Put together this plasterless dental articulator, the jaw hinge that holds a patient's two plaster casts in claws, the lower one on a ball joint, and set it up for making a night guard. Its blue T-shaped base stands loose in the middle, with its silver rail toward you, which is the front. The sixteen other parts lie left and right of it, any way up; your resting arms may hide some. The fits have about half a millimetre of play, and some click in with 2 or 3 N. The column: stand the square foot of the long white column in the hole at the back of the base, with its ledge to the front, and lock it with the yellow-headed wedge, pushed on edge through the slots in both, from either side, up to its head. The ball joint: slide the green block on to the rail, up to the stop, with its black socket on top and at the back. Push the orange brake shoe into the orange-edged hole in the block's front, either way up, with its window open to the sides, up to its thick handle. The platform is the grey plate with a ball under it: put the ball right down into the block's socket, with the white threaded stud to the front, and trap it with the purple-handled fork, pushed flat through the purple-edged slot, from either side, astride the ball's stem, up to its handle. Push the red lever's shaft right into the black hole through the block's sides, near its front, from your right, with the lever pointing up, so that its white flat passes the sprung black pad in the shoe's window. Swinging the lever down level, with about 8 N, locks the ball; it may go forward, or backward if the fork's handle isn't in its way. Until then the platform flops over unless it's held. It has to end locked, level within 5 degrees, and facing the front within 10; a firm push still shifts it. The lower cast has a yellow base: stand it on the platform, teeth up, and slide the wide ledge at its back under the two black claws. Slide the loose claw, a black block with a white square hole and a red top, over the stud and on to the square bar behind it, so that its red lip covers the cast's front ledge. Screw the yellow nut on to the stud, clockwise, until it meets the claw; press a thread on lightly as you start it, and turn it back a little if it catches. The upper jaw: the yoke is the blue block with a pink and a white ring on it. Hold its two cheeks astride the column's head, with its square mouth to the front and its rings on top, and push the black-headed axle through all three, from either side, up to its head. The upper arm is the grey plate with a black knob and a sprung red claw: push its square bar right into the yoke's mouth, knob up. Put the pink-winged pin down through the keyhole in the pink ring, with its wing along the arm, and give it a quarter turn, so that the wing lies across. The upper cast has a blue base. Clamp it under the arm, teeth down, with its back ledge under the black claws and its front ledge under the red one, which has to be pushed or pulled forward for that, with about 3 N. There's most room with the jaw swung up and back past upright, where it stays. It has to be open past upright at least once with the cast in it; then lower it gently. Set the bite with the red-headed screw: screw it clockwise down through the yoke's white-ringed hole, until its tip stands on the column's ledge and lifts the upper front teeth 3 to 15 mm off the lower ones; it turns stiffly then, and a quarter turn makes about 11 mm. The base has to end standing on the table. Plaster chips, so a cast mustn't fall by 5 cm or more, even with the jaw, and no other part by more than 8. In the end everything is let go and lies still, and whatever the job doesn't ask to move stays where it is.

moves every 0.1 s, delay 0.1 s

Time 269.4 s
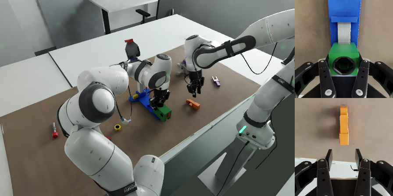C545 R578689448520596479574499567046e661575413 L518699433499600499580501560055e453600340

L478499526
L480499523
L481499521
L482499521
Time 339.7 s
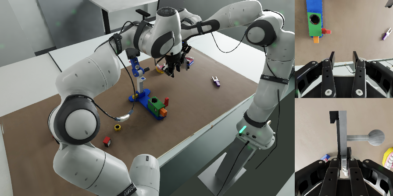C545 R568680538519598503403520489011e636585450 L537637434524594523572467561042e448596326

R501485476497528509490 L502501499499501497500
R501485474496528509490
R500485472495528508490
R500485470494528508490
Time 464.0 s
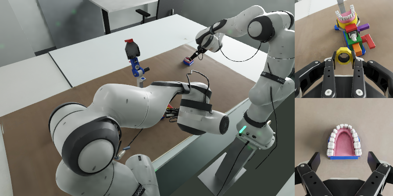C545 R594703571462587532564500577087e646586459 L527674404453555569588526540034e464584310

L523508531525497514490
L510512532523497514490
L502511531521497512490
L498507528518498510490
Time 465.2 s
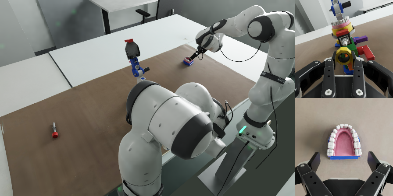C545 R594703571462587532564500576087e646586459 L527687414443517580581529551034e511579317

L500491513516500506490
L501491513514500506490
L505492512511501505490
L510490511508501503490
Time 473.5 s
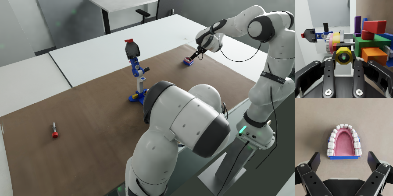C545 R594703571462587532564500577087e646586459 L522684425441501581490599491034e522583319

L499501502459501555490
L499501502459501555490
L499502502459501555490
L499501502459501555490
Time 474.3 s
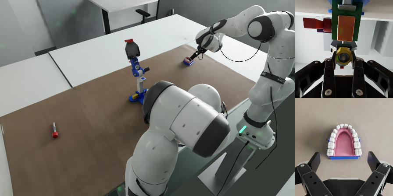C545 R594703571462587532564500577087e646586459 L523683426442500581419498442034e522583320

L500502500471500538490
L500502500483500521490
L500502500492500509490
L500502500496499504490
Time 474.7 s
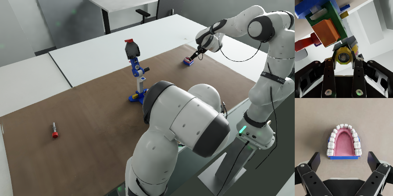C545 R594703571462587532564500577087e646586459 L523683426442500582428453449034e522583320

L500502500497499502490
hold
hold
hold
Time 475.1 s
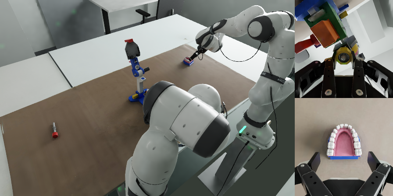C545 R594703571462587532564500577087e646586459 L523684426443500582429450450034e522583319

hold
hold
L499501499488499516490
L499501499476500532490
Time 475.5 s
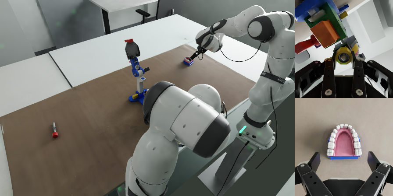C545 R594703571462587532564500577087e646586459 L523684426443500582430448451034e522583319

L499501500480500527514
L499501499488500516511
L499501499495500506511
L500500499498500503506
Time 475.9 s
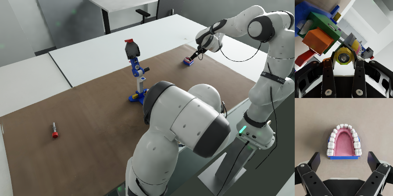C545 R594703571462587532564500576087e646586459 L523684427442501582446425463042e522583319

L502500498
L504499498
L504499498
L504499498
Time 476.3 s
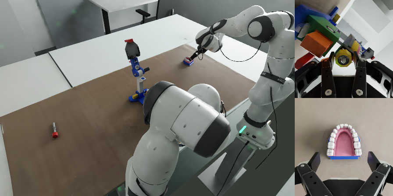C545 R594703571462587532564500576087e646586459 L522684427442501582447423463045e522583319

L504499498
L502499498
L501499499
L502498495
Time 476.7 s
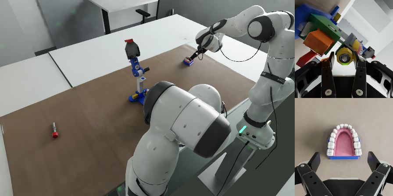C545 R594703571462587532564500576087e646586459 L523685426443501582447423464045e522583319

L505498491
L508498488
L509498486
L506498489
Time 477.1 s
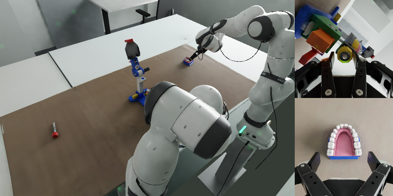C545 R594703571462587532564500576087e646586459 L525685425442501582447423464045e522583319

L502498493514499482500
L498498496527499463500
L497499498537499448500
L497499498542499442500
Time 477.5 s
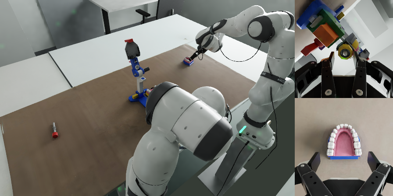C545 R594703571462587532564500576087e646586459 L527684423442500582434442453045e523583318

L497499499543499440500
L497499499544499439500
L497499499545499438500
L497498499545499438500
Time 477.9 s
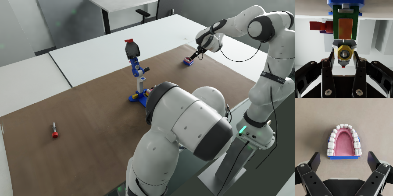C545 R594703571462587532564500576087e646586459 L526684422441501581420513442045e523583318

L497498499545499438500
L497498499545499438500
L497498499545499438500
L496499500545499438500
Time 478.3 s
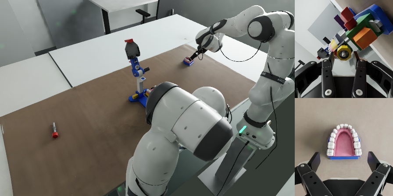C545 R594703571462587532564500576087e646586459 L526684422441501581451579463045e523583318

L496499500545499438500
L495499500545499438500
L495499500545499437500
L495499500545499437500
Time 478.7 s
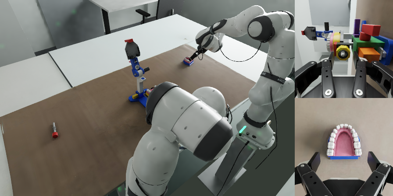C545 R594703571462587532564500576087e646586459 L526684421441502581511599506045e523583318

L495499500545499437500
L496498499545499438500
L496498499545499438500
L496498499545499438500
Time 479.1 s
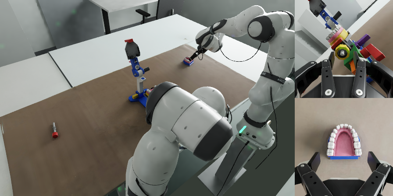C545 R594703571462587532564500576087e646586459 L526685421442503581565562544045e523583318

L495499499532499456500
L495499499519499474500
L493499502509499487500
L491499505504499493500
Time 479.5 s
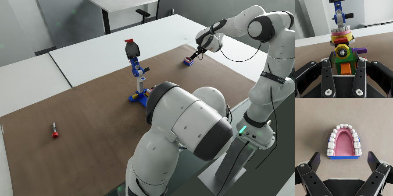C545 R594703571462587532564500576087e646586459 L526685421443502582581515556045e523583318

L490499507503500495500
L490499509502500496500
L492499509502501496500
L493499511502501497500
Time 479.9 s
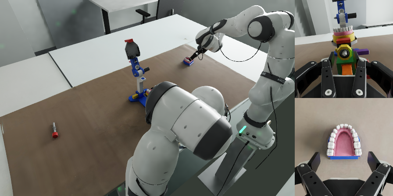C545 R594703571462587532564500576087e646586459 L524685422441502581580512558045e523583319

L494499513502502497500
L495499513502502497500
L497499512501503497500
L498499511501503497500
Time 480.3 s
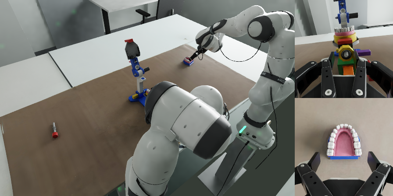C545 R594703571462587532564500576087e646586459 L523685423441502580580511559045e522583319

L498499510501503497500
L498499510501503497500
L498499509501502497500
L498500507501502497500
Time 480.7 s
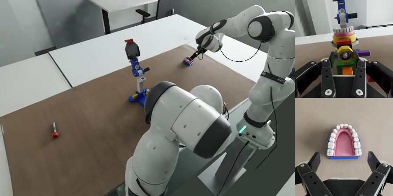C545 R594703571462587532564500576087e646586459 L523685424441502581581511558045e522583319

L499499504
hold
hold
hold
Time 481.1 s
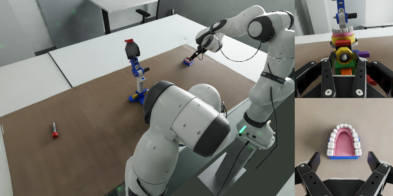C545 R594703571462587532564500576087e646586459 L522685426442502582582509557045e522583320

hold
hold
hold
L500501498
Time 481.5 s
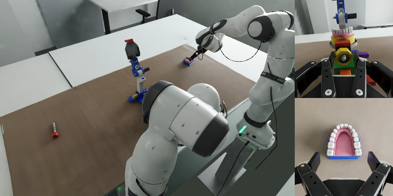C545 R594703571462587532564500576087e646586459 L522685426443503582582508557045e521583320

L499501498
L499501498
hold
hold
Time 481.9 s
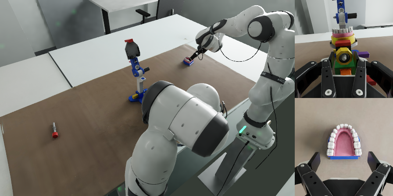C545 R594703571462587532564500576087e646586459 L522685426443503582582508557045e521583320

hold
hold
hold
L501499500500500501460
L501499500500500501460
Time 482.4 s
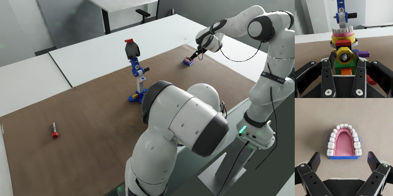C545 R594703571462587532564500576087e646586459 L522685425443503582582508557045e521583320

L501500500500500501460
L500500500500499501464
L500500500500499501464
L500500500500499501464
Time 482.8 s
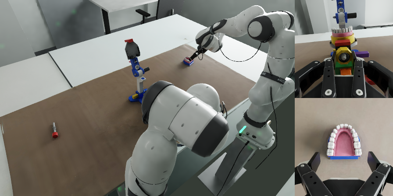C545 R594703571462587532564500576087e646586459 L522685425443503582582508557035e521583320

hold
hold
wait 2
L499500500488500517490
L499500500476500534490
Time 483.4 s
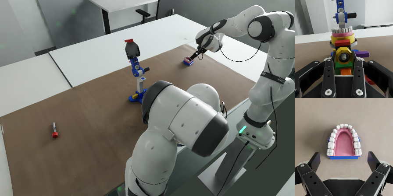C545 R594703571462587532564500576087e646586459 L522685425443503582582511556035e521583320

L499500501467500547490
L499500501463501552490
L499500502461501554490
L499499502461501555490
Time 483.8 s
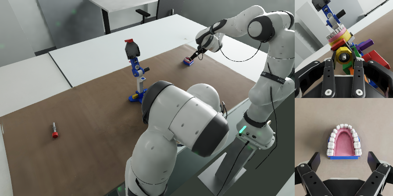C545 R594703571462587532564500576087e646586459 L522685425442503582564563543035e521583320

L498500502461501555490
L498500503461501555490
L498499503460501556490
L498500503460501556490
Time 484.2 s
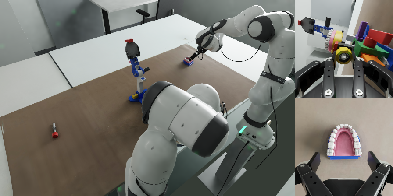C545 R594703571462587532564500576087e646586459 L522684425442503581514599507035e521583320

L498500503460501555490
L497499503461501556490
L497500504461501555490
L497500504461501555490
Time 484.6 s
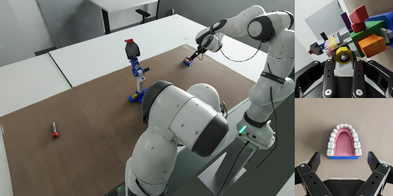C545 R594703571462587532564500576087e646586459 L522684425441502581456583466035e521583320

L497500504462501554490
L497500504463501552490
L497501503466501548490
L497501503467501545490
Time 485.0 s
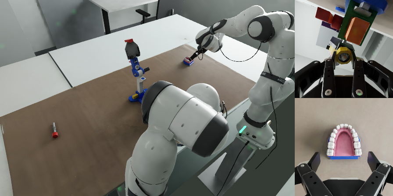C545 R594703571462587532564500576087e646586459 L523683426441501581425536445035e521583320

L498502502470501541490
L498502502473501538490
L498502502477501532490
L498503502480501528490
